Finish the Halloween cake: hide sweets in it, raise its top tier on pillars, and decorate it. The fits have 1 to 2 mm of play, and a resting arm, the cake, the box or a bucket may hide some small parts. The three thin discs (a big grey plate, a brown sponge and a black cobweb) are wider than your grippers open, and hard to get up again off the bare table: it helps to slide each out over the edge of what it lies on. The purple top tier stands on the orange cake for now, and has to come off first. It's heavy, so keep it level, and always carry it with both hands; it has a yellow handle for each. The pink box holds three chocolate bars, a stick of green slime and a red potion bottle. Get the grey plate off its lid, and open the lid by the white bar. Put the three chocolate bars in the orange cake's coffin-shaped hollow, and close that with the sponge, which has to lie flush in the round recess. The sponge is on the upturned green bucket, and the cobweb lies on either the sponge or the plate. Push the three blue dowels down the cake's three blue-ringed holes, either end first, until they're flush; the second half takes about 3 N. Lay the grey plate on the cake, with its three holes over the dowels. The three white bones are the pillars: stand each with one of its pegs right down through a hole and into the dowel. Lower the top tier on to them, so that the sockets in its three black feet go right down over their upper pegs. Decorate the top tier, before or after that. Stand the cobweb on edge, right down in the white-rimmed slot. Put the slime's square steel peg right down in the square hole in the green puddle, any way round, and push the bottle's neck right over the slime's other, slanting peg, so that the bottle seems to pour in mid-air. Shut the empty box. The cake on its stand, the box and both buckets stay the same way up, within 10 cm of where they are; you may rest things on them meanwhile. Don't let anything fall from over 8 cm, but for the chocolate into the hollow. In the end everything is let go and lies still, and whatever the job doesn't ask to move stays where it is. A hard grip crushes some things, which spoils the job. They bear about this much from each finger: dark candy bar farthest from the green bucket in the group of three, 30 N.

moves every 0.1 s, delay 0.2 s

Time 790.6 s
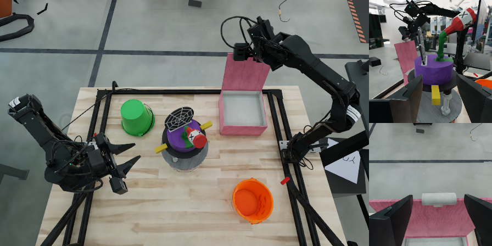C564 R570648400503565576600500496059 L464642296589502546546500411039

R500503504
R500504504
R499503504
R499503504
R500502502
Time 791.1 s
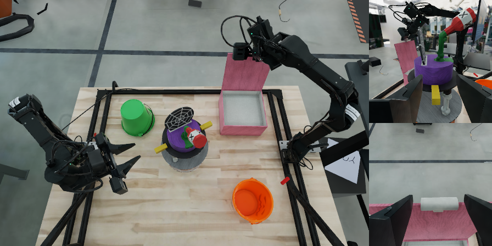C564 R570649402503565576600500496059 L464642296589502546546500411039

R500501501500499500460
R500501500500500500460
R500501500500500500460
R499499500500500500461
R500500500500500500461
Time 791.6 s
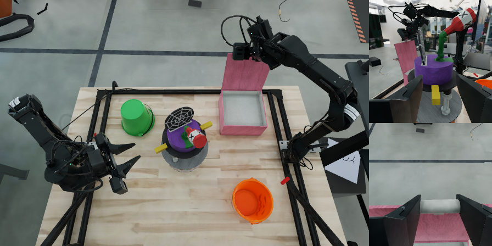C564 R570650403503566575600500497040 L464642296589502546546500411039

R500500500500500500461
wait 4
R499499494
R500499488499500500490
R499498485498500500490
R499498485
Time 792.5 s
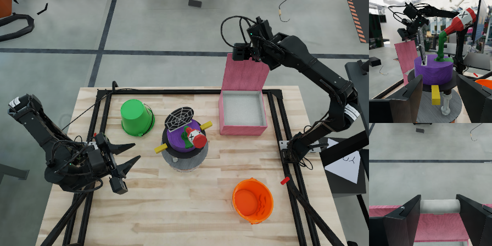C564 R570650401503566575600500496040 L464642296589502546546500411039

R499498490
R500500490499500500490
R500500487498500500490
R499500484
R499500484498499500490
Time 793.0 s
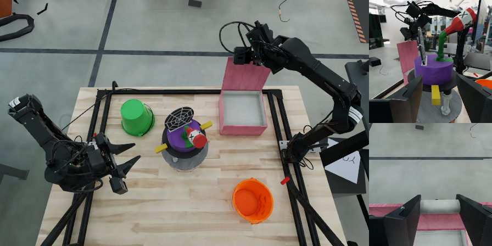C564 R570649395503568573600499496040 L464642296589502546546500411039

R499500485
R499500485499500501490
R500500487
R500501487498500500490
R500502486
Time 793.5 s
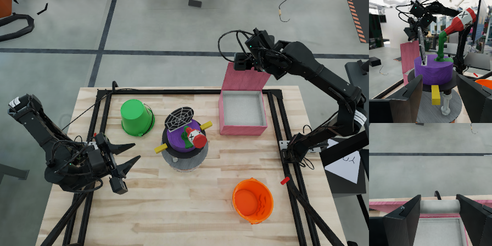C564 R570649388503570572600500497040 L464642296589502546546500411039

R499502485498500500490
R499502485
R499502485
R499503485498499500490
R500502487
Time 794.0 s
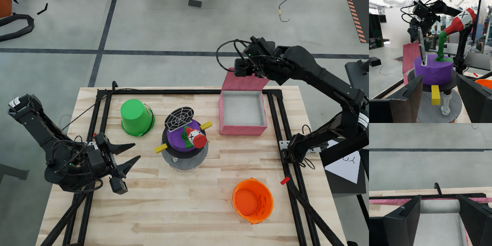C564 R570650380503572570600499496040 L464642296589502546546500411039

R500502487
R499504486499500501490
R499504485
R500504486498500500490
R500505486
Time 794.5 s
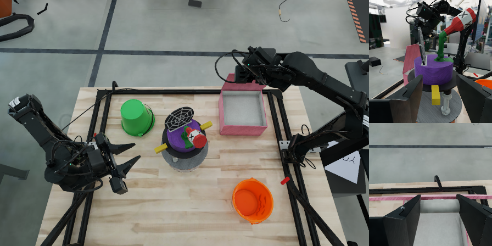C564 R570652374503573568600500497040 L464642296589502546546500411039

R499505486498500501490
R499505487
R499505488
R499506487498499500490
R499507486
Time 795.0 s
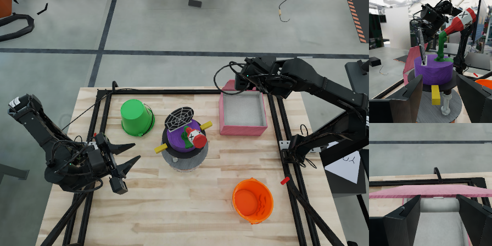C564 R570655368503575566600499496040 L464642296589502546546500411039

R499508486
R499508486498500500490
R499508487
R499507489
R499508489498499500490
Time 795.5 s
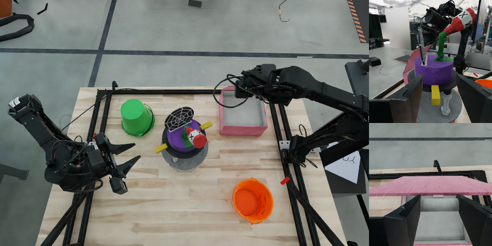C564 R570658361503576565600499496040 L464642296589502546546500411039

R499509488
R499511488498499500490
R499511488
R499511488498500500490
R499511488
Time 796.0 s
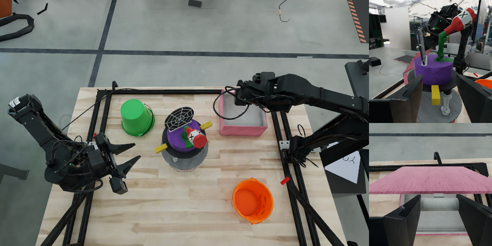C564 R569662356503577563600499497040 L464642296589502546546500411039

R499510489498500500490
R500510490498500500490
R499511491498500501490
R499513490497500500490
R500513490
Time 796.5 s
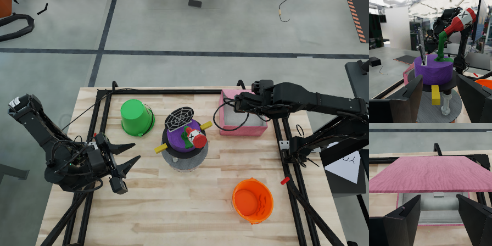C564 R569667351503579561600500496040 L464642296589502546546500411039

R500513490
R499513490498499500490
R499511491
R500512492498500500490
R500513493
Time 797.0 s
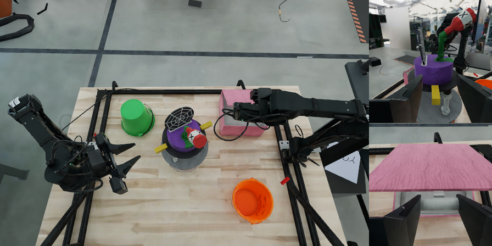C564 R569673347503581559600499496040 L464642296589502546546500411039

R499514492497500500490
R500514493
R500514493
R500514493498500500490
R499512493
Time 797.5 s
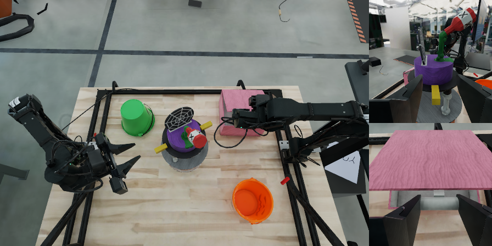C564 R569680343503582557600499496040 L464642296589502546546500411039

R499513494
R500515495498499500490
R500515495
R500515495498500500490
R499515495
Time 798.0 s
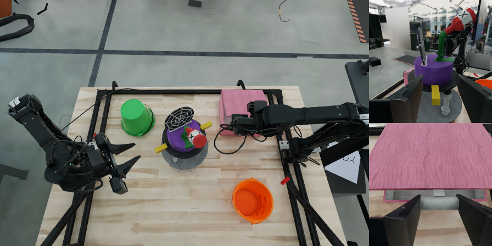C564 R569686340502584554600500497040 L464642296589502546546500411039

R499515495498500500490
R500513496
R500512497498500500490
R499511497
R500511498498500500490
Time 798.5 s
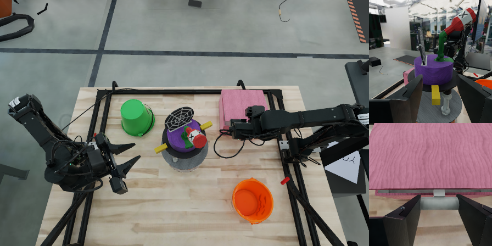C564 R569693339502585553600499497040 L464642296589502546546500411039

R500511498
R500510498
R500509498499500500490
R500508498
R500507499
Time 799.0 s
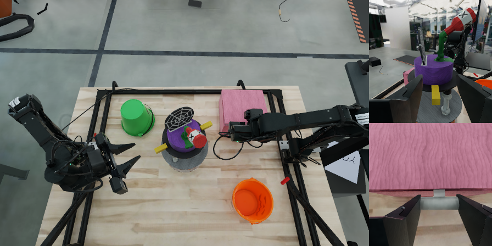C564 R569697338502586552600500496040 L464642296589502546546500411039

R500506499499500500490
R500506499
R500506499
R500506499498499500490
R500505499
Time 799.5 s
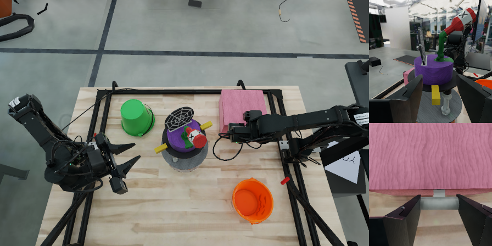C564 R569700338502586551600500496040 L464642296589502546546500411039

R500505499
R500505499
R500506499
R500506499
R500506499
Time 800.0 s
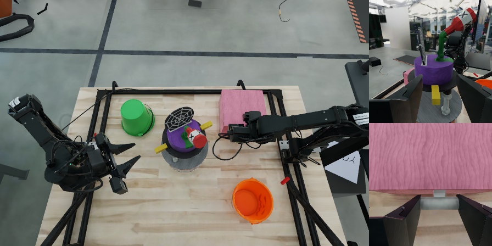C564 R569702338502587550600500497040 L464642296589502546546500411039

R500505499
R500504499499500500490
R500503499
hold
hold
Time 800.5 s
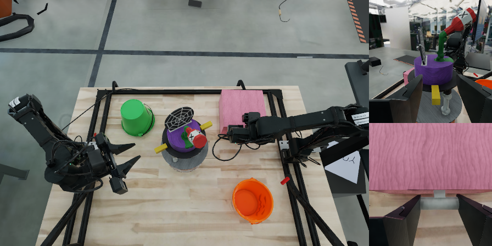C564 R569704338502587550600500497040 L464642296589502546546500411039

hold
R500502500499500500521
R501502499499500499521
R500502499499500500519
hold
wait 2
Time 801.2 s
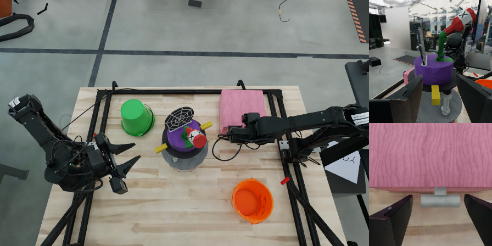C564 R568705337502588548600500497060 L464642296589502546546500411039

hold
R500495497
R500489494
R499486493
R500487493
R500488493
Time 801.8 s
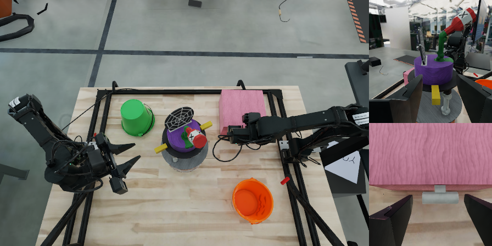C564 R569701335502588548600499497060 L464642296589502546546500411039

R499487492
R499487493
R499486493
R500487492
R500490494
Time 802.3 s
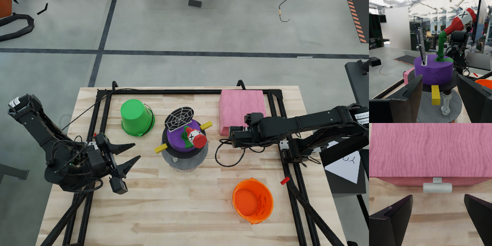C564 R568695332502588548600499497060 L464642296589502546546500411039

R500495498
R500499500
hold
hold
hold
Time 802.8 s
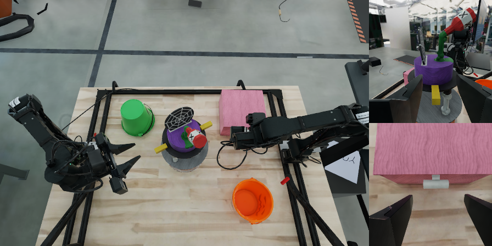C564 R569693331502588548600500497060 L464642296589502546546500411039

hold
hold
hold
hold
hold
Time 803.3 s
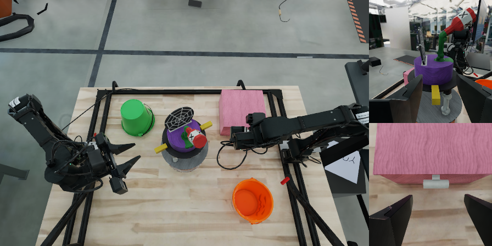C564 R569693331502588548600500497060 L464642296589502546546500411039

hold
hold
hold
hold
hold
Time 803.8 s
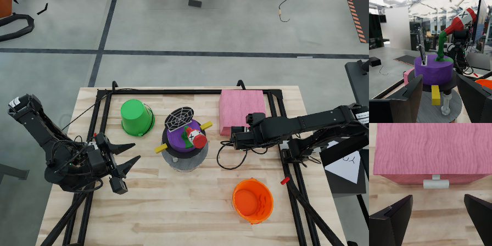C564 R568693331502588548600500497060 L464642296589502546546500411039

done
